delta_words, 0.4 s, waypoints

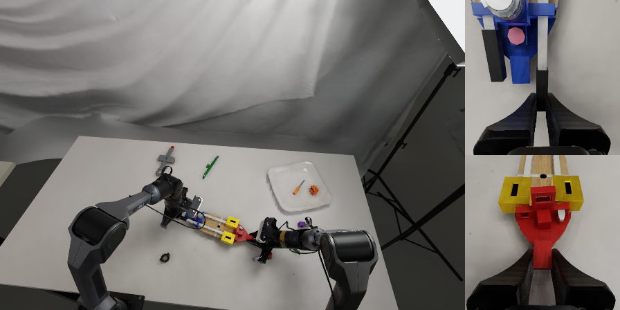R 97 893 338, -72 65 26, 34 0 94, 18. L -182 871 416, -2 100 0, -35 0 -94, 11. Camera 919, 2 77 64, 100 -3 0

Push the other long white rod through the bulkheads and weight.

R right 0 tipleft 1 close 15 L right 18 near 6 tipright 1 close 11
